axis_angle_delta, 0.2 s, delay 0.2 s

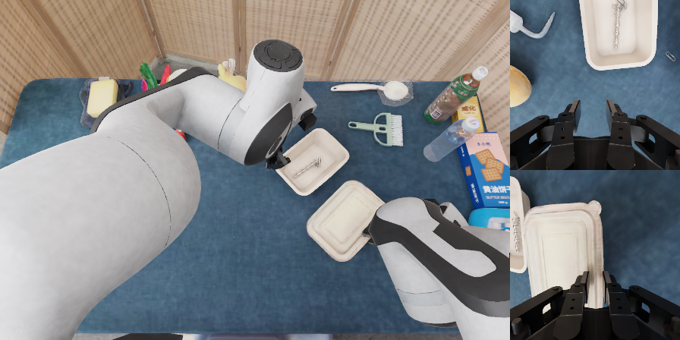R 380 -288 100, 23 27 -93, -59 -73 -36, 16. L 524 -24 150, -4 1 -100, -75 -66 2, 31. Camera 230 -29 833, 35 3 -93, 12 -99 1

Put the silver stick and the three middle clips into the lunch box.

right position: 4.8 2.8 -0.4; rotation: 0.37 -0.16 -0.92 2.6; gripper: 0.0
left position: -3.4 6.4 1.4; rotation: 0.42 -0.81 -0.41 1.2; gripper: 3.8
